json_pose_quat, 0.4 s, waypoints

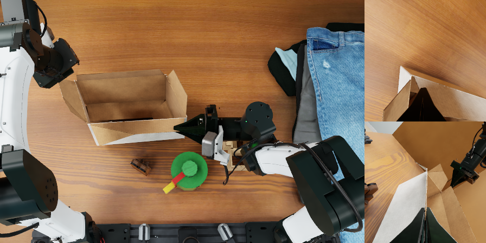R 247 24 171, 1 100 -2, 65 1 76, 3. L 395 289 184, 31 -13 -94, 50 -82 27, 0. Camera 29 35 866, 32 -3 -95, -1 -100 2
{"right": {"position": [0.247, 0.024, 0.171], "rotation": [0.239, -0.255, -0.668, -0.657], "gripper": 0.003}, "left": {"position": [0.395, 0.289, 0.184], "rotation": [0.107, 0.945, 0.279, 0.130], "gripper": 0.000}}

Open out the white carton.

{"right": {"position": [0.263, 0.020, 0.196], "rotation": [0.204, -0.269, -0.647, -0.684], "gripper": 0.000}, "left": {"position": [0.390, 0.288, 0.181], "rotation": [0.105, 0.945, 0.284, 0.125]}}
